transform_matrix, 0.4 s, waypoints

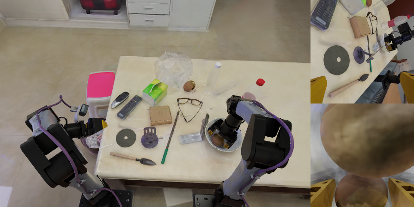R 276 -260 28, -15 15 -98, -70 -71 0, 68. L 249 273 156, 42 -78 -45, -19 -57 80, 92. Camera -88 39 827, 57 1 -82, 4 -100 1
right matrix: 0.695 -0.703 -0.150 0.276 -0.687 -0.711 0.148 -0.260 -0.210 0.000 -0.978 0.028; gripper: 0.068
left matrix: 0.885 -0.191 0.424 0.249 0.253 -0.568 -0.783 0.273 0.391 0.801 -0.454 0.156; gripper: 0.092

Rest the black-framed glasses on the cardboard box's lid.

right matrix: 0.786 -0.605 -0.127 0.278 -0.590 -0.795 0.140 -0.260 -0.186 -0.036 -0.982 0.115; gripper: 0.067
left matrix: 0.885 -0.192 0.423 0.249 0.251 -0.568 -0.783 0.273 0.391 0.800 -0.455 0.156; gripper: 0.093
